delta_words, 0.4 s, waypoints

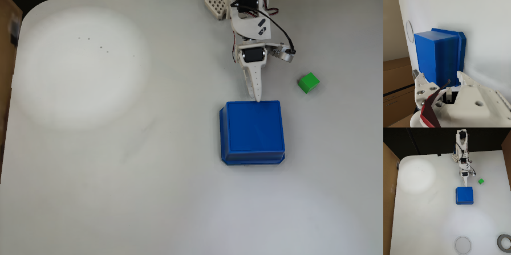R 98 563 261, 11 58 -81, -2 82 58, 48. Camera 610, -2 94 33, 100 3 0

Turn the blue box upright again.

R down 1 near 21 cw 1 close 10
